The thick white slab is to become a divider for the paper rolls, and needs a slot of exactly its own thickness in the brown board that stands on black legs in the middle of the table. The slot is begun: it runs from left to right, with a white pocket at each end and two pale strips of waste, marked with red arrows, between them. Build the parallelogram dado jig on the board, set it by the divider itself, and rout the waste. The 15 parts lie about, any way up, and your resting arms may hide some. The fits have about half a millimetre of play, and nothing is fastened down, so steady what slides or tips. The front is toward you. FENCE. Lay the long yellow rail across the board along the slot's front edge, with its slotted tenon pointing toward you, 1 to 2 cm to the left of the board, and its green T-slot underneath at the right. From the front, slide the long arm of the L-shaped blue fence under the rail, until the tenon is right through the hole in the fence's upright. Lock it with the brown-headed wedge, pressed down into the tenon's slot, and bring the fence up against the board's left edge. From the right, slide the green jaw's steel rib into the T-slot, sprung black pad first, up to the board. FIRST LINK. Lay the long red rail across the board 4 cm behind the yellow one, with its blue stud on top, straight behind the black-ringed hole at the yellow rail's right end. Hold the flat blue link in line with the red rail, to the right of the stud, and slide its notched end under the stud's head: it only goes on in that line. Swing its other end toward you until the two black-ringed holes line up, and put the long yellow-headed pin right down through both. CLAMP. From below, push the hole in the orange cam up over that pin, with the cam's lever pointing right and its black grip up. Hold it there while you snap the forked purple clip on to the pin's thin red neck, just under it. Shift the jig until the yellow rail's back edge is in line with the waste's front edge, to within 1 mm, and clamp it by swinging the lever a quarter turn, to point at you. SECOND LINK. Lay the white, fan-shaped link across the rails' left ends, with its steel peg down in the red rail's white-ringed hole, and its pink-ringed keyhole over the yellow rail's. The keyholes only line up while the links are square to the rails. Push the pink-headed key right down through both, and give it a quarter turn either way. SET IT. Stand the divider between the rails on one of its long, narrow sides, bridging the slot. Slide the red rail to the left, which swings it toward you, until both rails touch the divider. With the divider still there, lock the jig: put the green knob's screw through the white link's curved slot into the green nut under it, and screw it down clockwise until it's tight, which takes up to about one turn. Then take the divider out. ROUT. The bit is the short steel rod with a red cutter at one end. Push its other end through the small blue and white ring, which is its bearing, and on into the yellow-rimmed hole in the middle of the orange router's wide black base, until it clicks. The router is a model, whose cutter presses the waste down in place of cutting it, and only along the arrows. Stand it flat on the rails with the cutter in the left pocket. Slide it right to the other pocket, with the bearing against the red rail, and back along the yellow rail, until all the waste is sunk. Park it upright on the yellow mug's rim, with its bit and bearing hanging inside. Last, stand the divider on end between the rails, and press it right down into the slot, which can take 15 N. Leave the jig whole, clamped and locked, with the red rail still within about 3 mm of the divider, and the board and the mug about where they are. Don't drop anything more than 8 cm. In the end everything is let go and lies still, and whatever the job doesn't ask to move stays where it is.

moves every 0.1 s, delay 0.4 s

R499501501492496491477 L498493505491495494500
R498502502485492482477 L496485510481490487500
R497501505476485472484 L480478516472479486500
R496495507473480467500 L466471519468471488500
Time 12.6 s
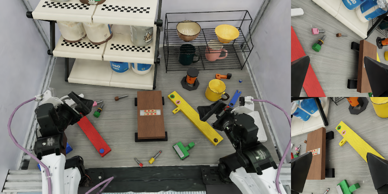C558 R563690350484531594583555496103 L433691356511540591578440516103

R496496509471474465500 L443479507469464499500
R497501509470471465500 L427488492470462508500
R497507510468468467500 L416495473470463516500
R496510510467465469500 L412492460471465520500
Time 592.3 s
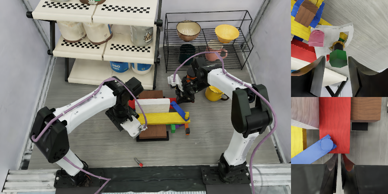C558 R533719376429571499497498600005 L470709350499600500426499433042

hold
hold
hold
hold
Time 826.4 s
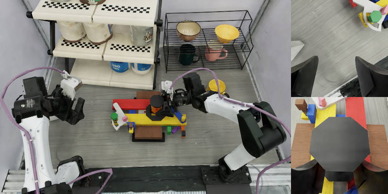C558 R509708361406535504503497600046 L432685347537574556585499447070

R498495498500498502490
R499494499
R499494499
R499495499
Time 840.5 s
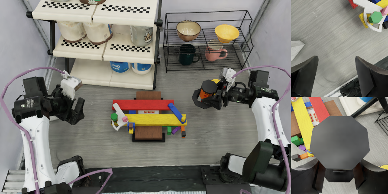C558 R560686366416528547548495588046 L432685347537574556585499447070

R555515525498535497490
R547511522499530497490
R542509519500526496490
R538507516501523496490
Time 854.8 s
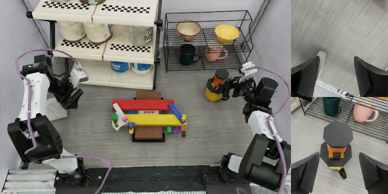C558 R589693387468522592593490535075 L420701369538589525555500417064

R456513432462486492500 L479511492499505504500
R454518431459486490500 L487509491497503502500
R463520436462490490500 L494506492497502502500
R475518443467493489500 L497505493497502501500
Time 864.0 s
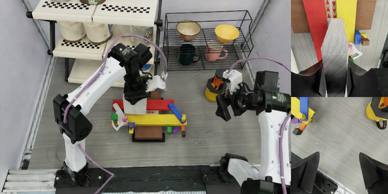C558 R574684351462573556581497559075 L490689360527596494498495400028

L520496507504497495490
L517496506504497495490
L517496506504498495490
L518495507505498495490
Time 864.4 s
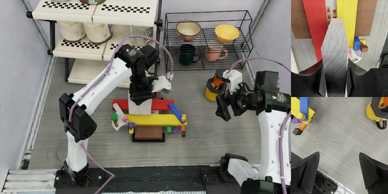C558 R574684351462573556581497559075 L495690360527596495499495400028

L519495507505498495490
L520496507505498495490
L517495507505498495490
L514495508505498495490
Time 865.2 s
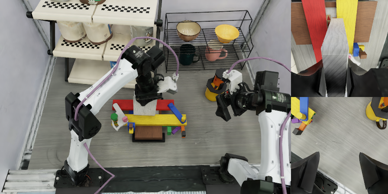C558 R574684351462573556581497559075 L499691360526596495500495400028

L509495506504499495490
L507496504503499497490
L504497502502500498490
L501497500
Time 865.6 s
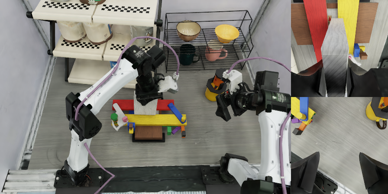C558 R574684351462573556581497559075 L500691360527596496501496400028

L499497500
L499498500
L499498500
L499498500
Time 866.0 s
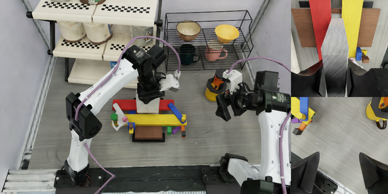C558 R574684351462573556581497559075 L502690362530595499501499400028

L499498500
L499498500
L499498499
L499499499
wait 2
L499500499501501499490
L500500500
L500503500
L500506499
L499507499
L500507500
L501505500
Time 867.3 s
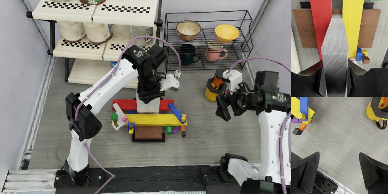C558 R574684351462573556581497559075 L503690362531595500501499400028

L501504501
L500502500
hold
hold
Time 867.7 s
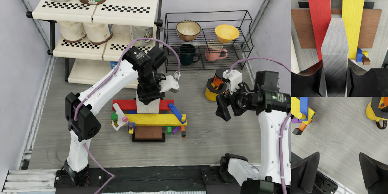C558 R574684351462573556581497559075 L502692362530595499501499400028

hold
hold
hold
hold
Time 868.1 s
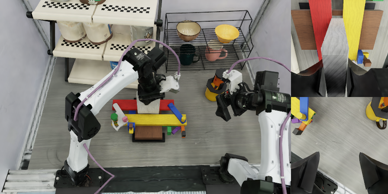C558 R574684351462573556581497559075 L503693362531595500501499400028

hold
hold
hold
L501501500
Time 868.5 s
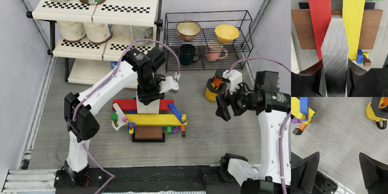C558 R574684351462573556581497559075 L502693362531595500501500400028

L501501500500501499490
L501502500
L501504500
L501504500
L502504500
L502504500
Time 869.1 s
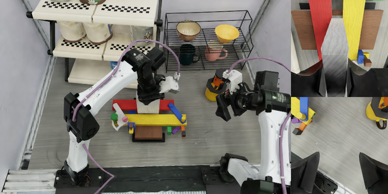C558 R574684351462573556581497559075 L503693362531595500500500400028

L502504500
L502505500
L502507501
L502508501
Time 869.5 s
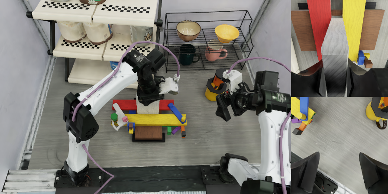C558 R574684351462573556581497559075 L502695362531595500500500400028

L503509501
L503509501
L503509501
L503509502
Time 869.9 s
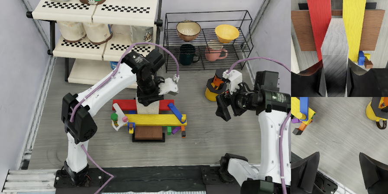C558 R574684351462573556581497559075 L502695362532595501500501400028

L503509502
L503509502
L503509502
L503509501
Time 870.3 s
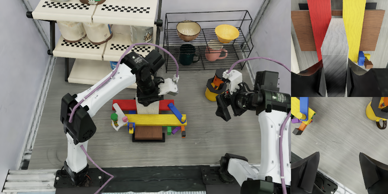C558 R574684351462573556581497559075 L502695362532595501500502400028

L503508501
L503508501
L502507501
L502507501
L502505501
hold
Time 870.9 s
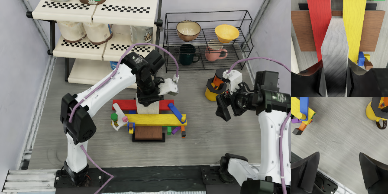C558 R574684351462573556581497559075 L502695362533595501501501400028

hold
L499498500
L499497500
L499497500
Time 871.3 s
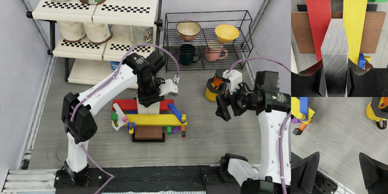C558 R574684351462573556581497559075 L503697362532595500501500400028

L499497500
L499497500
L499497500
L499497499
L499497500
L499500500
L500502500
L500504500
L500505500
L499507500500500500490
L499509500499501501490
L498511499
L497511499498501502490
L497513498498501503490
L496513497498501503490
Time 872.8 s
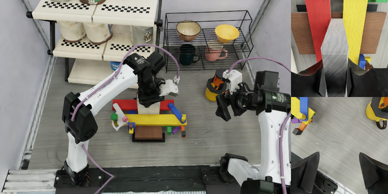C558 R574684351462573556581497559075 L503698362532595500500500400028

L497513497498501503490
L496513497498501503490
L496512498498501503490
L496512498498501503490
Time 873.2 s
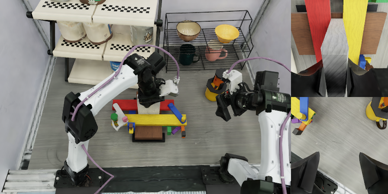C558 R574684351462573556581497559075 L503699362532595500500500400028

L496512497498501503490
L497512497498501503490
L497512497498501503490
L496510498498500503490
L496510498498500503490
L496510498498500503490
L496510498498500503490
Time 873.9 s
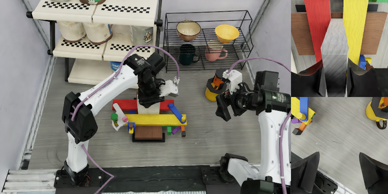C558 R574684351462573556581497559075 L503699362532595500500500400028

L496510498498500503490
L496510498498500503490
L496510498498500503490
L497510498498500503490
L497510498498500503490
L496510498498500503490
L495512497497500504490
L494514496496500505490
L494515495496500506490
L493516495496500506490
L493516495495500506490
L493516496496499506490
L493516496496500506490
L493516495496500506490
L493516496496499506490
L493516496495499506490
L493516496495499506490
L493516496496500506490
L493516495496500506490
L493516495496500506490
L493516496496499506490
L493516496495499506490
L493516496495499506490
L493516496496499506490
L493516495496500506490
L493516495496500506490
L493516496496499506490
L493516496495499506490
L493516496496499506490
L493516496496500506490
L493516495496500506490
L486529491492499511490
L479542486488499516490
L476549484486499519490
L476548484486499519490
L477546485487499518490
L477546485487499518490
L477546485487499518490
L482536488489499515490
L487527491492500511490
L492518495495500507490
L495510497497500504490
L497506498498500502490
L499502499499500501490
L499503499
L499503499
L499503499
L499503499
L499503499
L499503499
L498503499
L499503499
L499503499
L499502499
L499502499
L499502499
L499502499
L499501500500500500534
L500500500500500500534
L500500500500500500532
L500495499
L499489498501496498500
L499488498501495497500
L499489498501495498500
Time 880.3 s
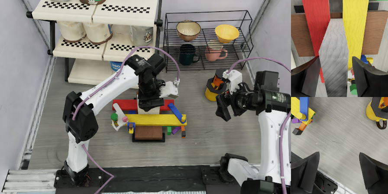C558 R574684351462573556581497559075 L503701362531595498497499400059

L499489498501495498500
L500488499501496497500
L500488499501497497500
L500489500502498498500
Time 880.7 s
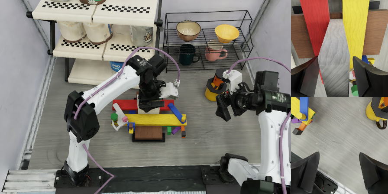C558 R574684351462573556581497559075 L503702362530595497496499400060

L501491499
L501495500
hold
hold
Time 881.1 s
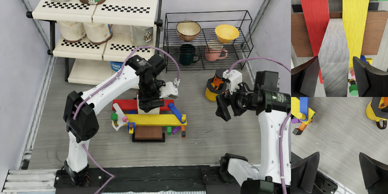C558 R574684351462573556581497559075 L503701362531595498499498400060

hold
L494489502502500498500
L488478502503500497500
L478471502504500497500
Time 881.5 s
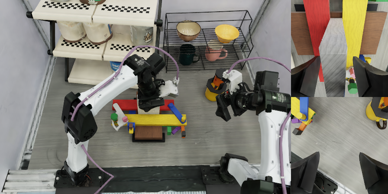C558 R574684351462573556581497559075 L503699362532595499500499400060

L471468500504500497500
L463473502503500498500
L458481502
L455487499500502500500
L453491496499503501500
L463496494499504501500
